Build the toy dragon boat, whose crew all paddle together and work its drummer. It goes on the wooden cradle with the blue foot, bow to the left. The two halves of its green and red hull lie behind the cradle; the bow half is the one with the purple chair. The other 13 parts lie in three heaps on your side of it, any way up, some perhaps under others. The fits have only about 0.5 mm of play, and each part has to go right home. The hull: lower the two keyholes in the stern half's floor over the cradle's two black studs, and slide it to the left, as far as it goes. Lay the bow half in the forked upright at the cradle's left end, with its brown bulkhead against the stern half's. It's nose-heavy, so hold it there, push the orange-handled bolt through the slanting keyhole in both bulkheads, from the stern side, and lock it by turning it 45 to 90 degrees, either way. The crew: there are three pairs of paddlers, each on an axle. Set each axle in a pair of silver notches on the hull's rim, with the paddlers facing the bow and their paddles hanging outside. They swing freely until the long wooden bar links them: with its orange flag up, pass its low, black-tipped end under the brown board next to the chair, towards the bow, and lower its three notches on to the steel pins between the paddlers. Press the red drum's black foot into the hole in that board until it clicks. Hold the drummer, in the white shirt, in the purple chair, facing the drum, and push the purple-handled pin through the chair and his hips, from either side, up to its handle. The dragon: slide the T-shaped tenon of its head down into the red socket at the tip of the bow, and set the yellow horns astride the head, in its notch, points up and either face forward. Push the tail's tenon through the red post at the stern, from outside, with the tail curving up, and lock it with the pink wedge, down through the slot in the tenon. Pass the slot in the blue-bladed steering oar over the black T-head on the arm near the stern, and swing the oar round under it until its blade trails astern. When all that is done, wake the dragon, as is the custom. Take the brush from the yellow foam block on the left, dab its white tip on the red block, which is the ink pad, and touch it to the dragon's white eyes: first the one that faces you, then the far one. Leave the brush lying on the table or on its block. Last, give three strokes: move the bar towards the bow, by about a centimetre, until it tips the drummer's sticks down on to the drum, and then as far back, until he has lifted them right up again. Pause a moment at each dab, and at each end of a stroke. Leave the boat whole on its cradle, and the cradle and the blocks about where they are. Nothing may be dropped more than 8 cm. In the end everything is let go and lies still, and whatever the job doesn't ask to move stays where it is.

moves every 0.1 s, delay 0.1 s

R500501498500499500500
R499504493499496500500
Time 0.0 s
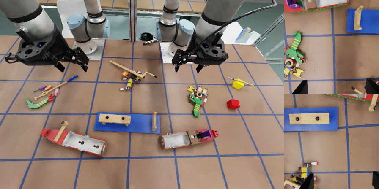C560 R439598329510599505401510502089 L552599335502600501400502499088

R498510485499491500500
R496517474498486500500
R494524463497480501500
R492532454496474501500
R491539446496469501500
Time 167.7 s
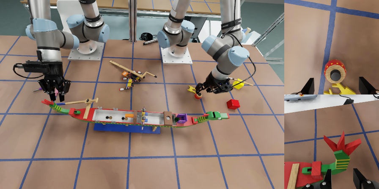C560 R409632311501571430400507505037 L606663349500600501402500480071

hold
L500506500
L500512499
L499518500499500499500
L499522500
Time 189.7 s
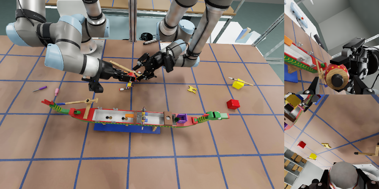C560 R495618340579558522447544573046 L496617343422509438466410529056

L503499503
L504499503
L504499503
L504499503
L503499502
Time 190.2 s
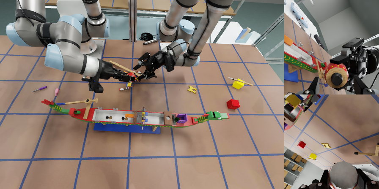C560 R495618340579558522447544573046 L497617344422509438466410529056

L502499502
hold
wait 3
L501498498
L503494492501500500500
L508487484503500500500
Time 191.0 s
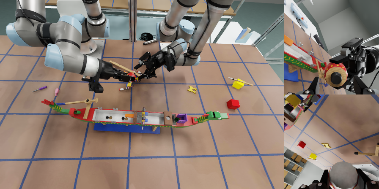C560 R495618340579558522447544573046 L498617344422509438466411529056

L513477476504499500500
L518467469506499501500
L522458466507499501500
L525450465508499501500
L527445468508499501500
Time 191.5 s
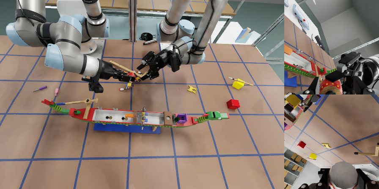C560 R495618340579558522447544573046 L502609337423512438466409525056

L527443473508498502500
L525445479508498502500
L521452485507499502500
L516463490505499501500
L510475494503499501500
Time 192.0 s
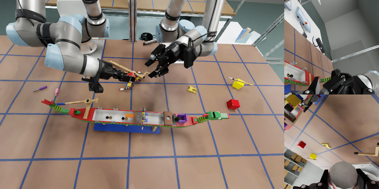C560 R495618340579558522447544573046 L510592329423516438468407516056

L506485497
L503492498
L501496499
L501498499
hold
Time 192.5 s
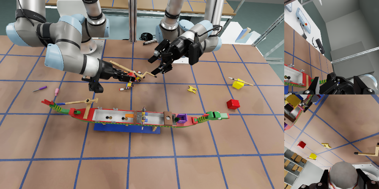C560 R495618340579558522447544573046 L512589329424516437468407515056

L501500497
L505502493501499499500
L510505485502497497500
L517510477502495494500
L525514468503492491500
L533519461504490488500
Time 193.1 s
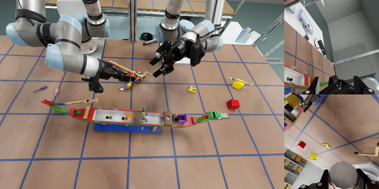C560 R495618340579558522447544573046 L514590325426519436465407513056

L541524455506489485500
L548529452507488482500
L555534452509489478500
L561539454511489475500
L566543460513490473500
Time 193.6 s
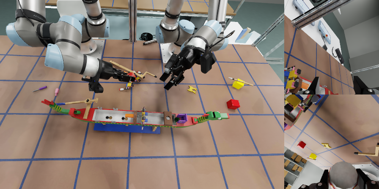C560 R495618340579558522447544573046 L526597312437534430451413502056

L570546467515492471500
L573549476518494469500
L575549487520497468500
L576549499522501467500
L576546510524504467500
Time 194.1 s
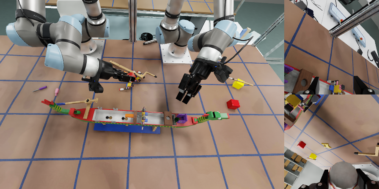C560 R495618340579558522447544573046 L547611302458561433428433485056

L574542522526507468500
L572537532527510469500
L568531541528512471500
L564525548528514474500
L559518553528516477500
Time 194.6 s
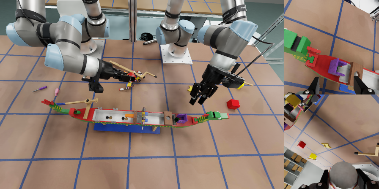C560 R495618340579558522447544573046 L569623309479587455409465476056

L553512556528517479500
L548506556527517482500
L542501554525517485500
L536498550522516488500
L529496543519514491500
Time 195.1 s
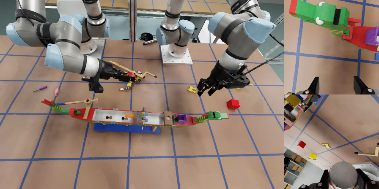C560 R495618340579558522447544573046 L585627325494598484401491486056

L523495535516512493500
L516496526511508495500
L510497517507506497500
L506498510504503498500
L503499505502502499500
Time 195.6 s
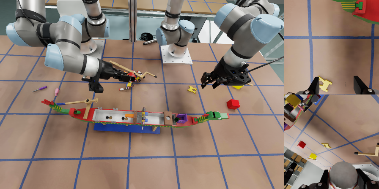C560 R495618340579558522447544573046 L592625335500600499400500496056

L502500502
hold
hold
hold
hold
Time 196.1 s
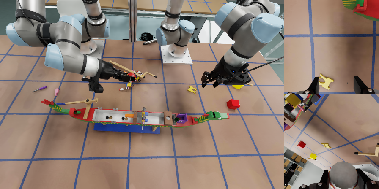C560 R495618340579558522447544573046 L592625335500600500400500497056

R500494500
R500488500
R500482500
R500481500
R500485500
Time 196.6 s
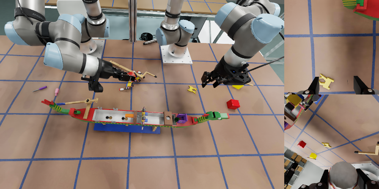C560 R495617340579558522447544573046 L592625335500600500400500498056

R500490500
R500494500
R500496500
R500497500
hold
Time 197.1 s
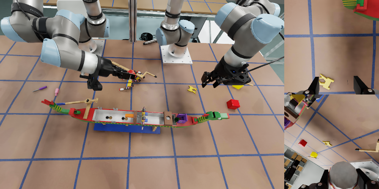C560 R495614340579558522447544573046 L593625335500600500400500498056

hold
hold
R501503498498498500490
R505507493491494501490
R511513485481488503490
R519521474468480504490
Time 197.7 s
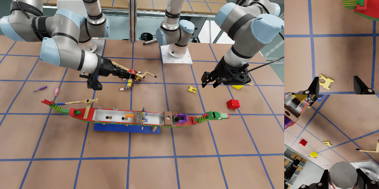C560 R495614340578559522445547570046 L592625335500600500400500497056

R527527462456472506490
R537531451445464507490
R547532441437458509490
R557530434430454510490
R566526429426452511490
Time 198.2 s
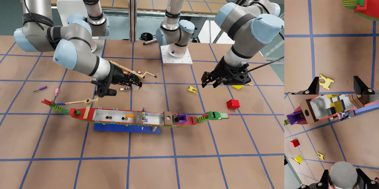C560 R505622326567573511426565516046 L592625335500600500400500497056

R574519428425453512490
R579512431426455512490
R581504438429458513490
R579498447435463512490
R572494457443469511490
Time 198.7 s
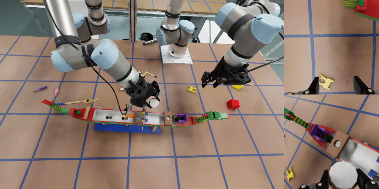C560 R525626307559579484429542443046 L592625335500600500400500497056

R561492468453475509490
R546494478465482507490
R530496487478489505490
R518499493487494503490
R509501496494497502490
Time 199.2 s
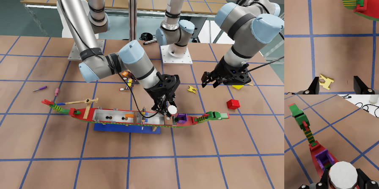C560 R542623298559572463445502416046 L592625335500600500400500497056

R505502498497498501490
R502503499
R501503500
R501503500
R500503500
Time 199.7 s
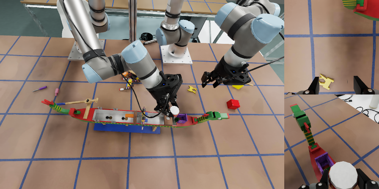C560 R543623297559571462447499415046 L592625335500600500400500497056

hold
hold
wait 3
R500505500
R500510500
R500511500
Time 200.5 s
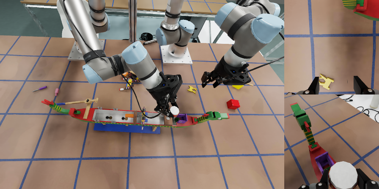C560 R543624297559571462447499415046 L592625335500600500400500497056

R500514500
R500515500
R500514500
R500514500
R500514500
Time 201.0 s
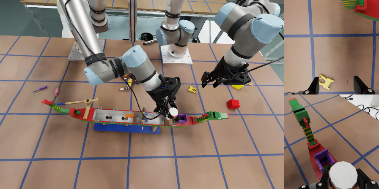C560 R543628297559571462447499415046 L592625335500600500400500497056

R500513500
R500512500
R500511500
R500510500
R500509500
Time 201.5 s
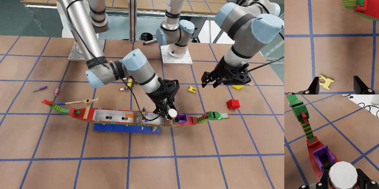C560 R543632297559571462447499415046 L592625335500600500400500497056

R499509500
R499508500
R500507500
R500506499
R500505499
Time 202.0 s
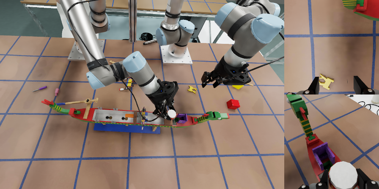C560 R543634297559571462447499415046 L592625335500600500400500497056

R500505500
R500505500
R500505500
R500505500
R500504500
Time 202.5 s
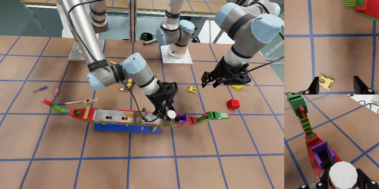C560 R543636297559571462447499415046 L592625335500600500400500497056

R500504500
R500504500
R500504500
R500504500
R500504500
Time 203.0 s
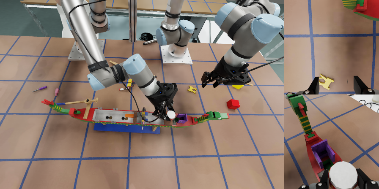C560 R543637297559571462447499415046 L592625335500600500400500497056

R500504500
R500503500
hold
hold
hold
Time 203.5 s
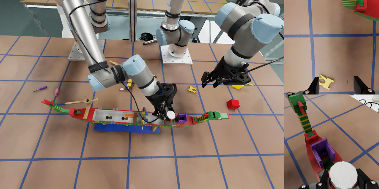C560 R543638298559571462447499415046 L592625335500600500400500497056

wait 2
R500501499501500500490
R500502499
R500503499
R500503499
R500503500
R500503500
R500503500
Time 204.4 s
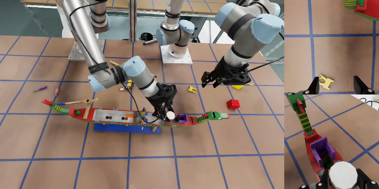C560 R543639297559572463447500415046 L592625335500600500400500497056

R500503500
R500504500
R500504500
R500504500
R500504500
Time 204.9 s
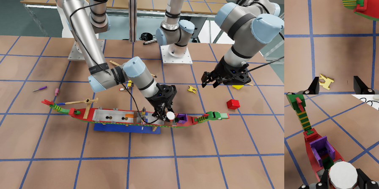C560 R543640297559571463447500415046 L592625335500600500400500497056

R500504500
R500504500
R500504500
R500504500
R500504500
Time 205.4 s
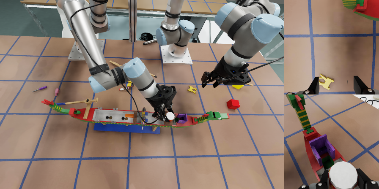C560 R543641297559571463447500415046 L592625335500600500400500497056

R500504500
R500504500
R500504501
R499504501
R499503501
R499503501
R499503501
R499503501
R499504501
R499504501
R499503501
R499503501
R499504501
R499505501
R499505501
R499505501
R499505501
R499505501
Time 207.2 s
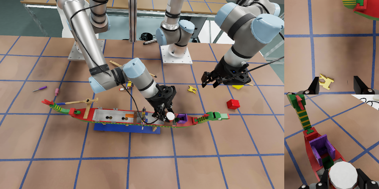C560 R543641297560571462447499415046 L592625335500600500400500497056

R499505501
R499505501
R499505501
R499505501
R499505501
R499505501
R499505501
R499505501
R499505501
R499502501
R499500501
R499497501
R499494501
R499492500
R500489500
R500489499
R501490499
R501491499
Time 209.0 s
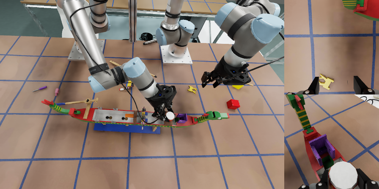C560 R543640297559572463447500415046 L592625335500600500400500497056

R500493500
R500494500
R500495500
R500496500
R500497500
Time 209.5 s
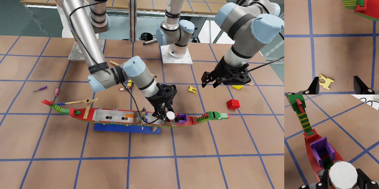C560 R543639297559572463447500415046 L592625335500600500400500497056

hold
hold
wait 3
R501503500502499500490
R501504500503499501490
R501505500504499501490
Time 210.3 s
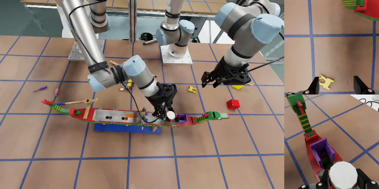C560 R543638298559572463447500415046 L592625335500600500400500497056

R500506499503499501490
R500506499
R499507499
R499507500
R499507500
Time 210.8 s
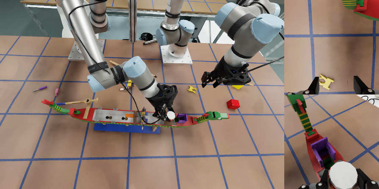C560 R543639297559573465448502415046 L592625335500600500400500497056

R500507500
R500507500
R500507500
R500508500
R500509500
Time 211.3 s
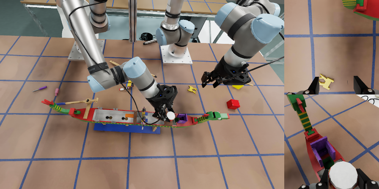C560 R543639297559573465448502415046 L592625335500600500400500497056

R499509500
R499510501
R499508501
R500508501
R500507500
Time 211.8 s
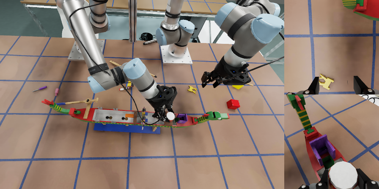C560 R543641297559573465448502415046 L592625335500600500400500497056

R500506500
R500506500
R499506500
R499506500
R499506501
R499506501
R499506501
R499506501
R499506501
R499506501
R499506501
R499506501
R500503500
R500501500500500500490
R500501500500500500514
R500501500500500500514
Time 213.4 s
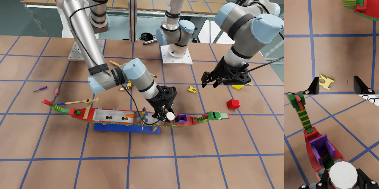C560 R543641297559573465448502415046 L592625335500600500400500497056

R500501500500500500514
R500501500500500500514
R500501500500500500514
hold
hold
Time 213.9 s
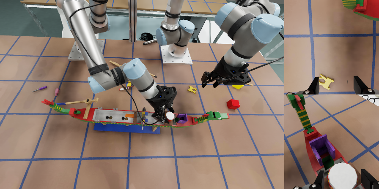C560 R543641297559573465448502415060 L592625335500600500400500497056

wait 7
R496496502
R492492504
R489487506
R486482507
R485480508
R488483507
R487483507
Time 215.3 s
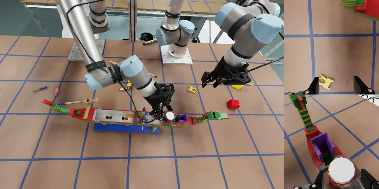C560 R540638299559573465448502415060 L592625335500600500400500497056

R487482507
R486481508500500500500
R485480508
R484480509
R487483507
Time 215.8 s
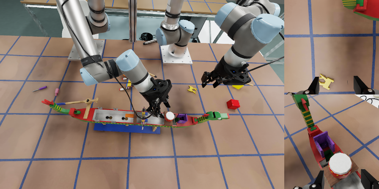C560 R536634302559573465448502415060 L592625335500600500400500497056

R491487505
R494491503
R497494501
R498495500
R499496500
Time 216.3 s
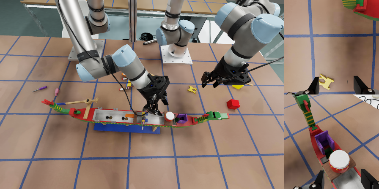C560 R534631303559573465448502415060 L592625335500600500400500497056

R500497500
hold
hold
hold
hold
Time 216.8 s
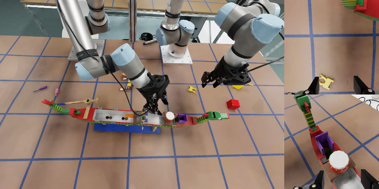C560 R534630303559573465448502415060 L592625335500600500400500497056

L503508503503496502500
L512528511509486507500
L523555523519470514500
L532580538530453521500
L536597552540439527500
L533600562547431530500
L527592565549429530500
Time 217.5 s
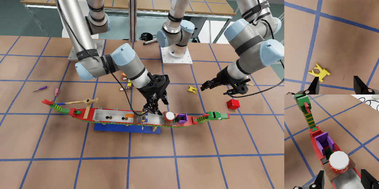C560 R534630303559573465448502415060 L601646345477595522411488456056

L518575559547435528500
L511554546538449522500
L506533531526466515500
L503518518516480509500
L501509509508489505500
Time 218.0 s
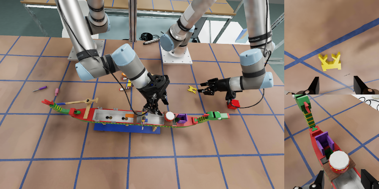C560 R534631303559573465448502415060 L605664360441574533448498414056

L501504504504495502500
L501502501502497501500
hold
hold
hold
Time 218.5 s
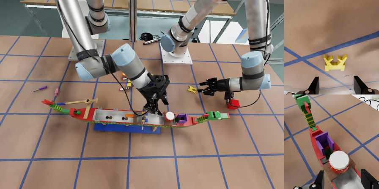C560 R534631303559573465448502415060 L605665361437570533455501411056

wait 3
L496504502
L492508504
L488512506499501500500
L484515508
L484516508
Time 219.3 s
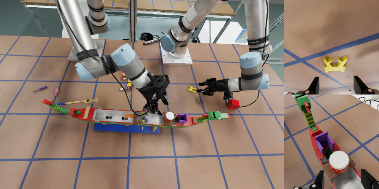C560 R534631303559573465448502415060 L604667362437570533455501411056

L484516508
L486514507
L487514507
L487513507
L488512506
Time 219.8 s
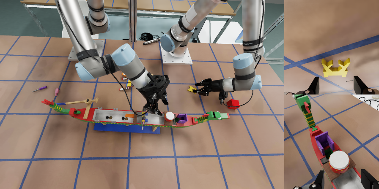C560 R534631303559573465448502415060 L600672364437570533454500411056

L489511506
L491509505
L492508504
L494505503
L496504502
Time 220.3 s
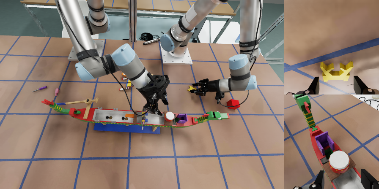C560 R534631303559573465448502415060 L597674365437570533454500411056

L497502501500501500460
L498501501500501500460
L499501501500501500460
hold
L499501501500500500460
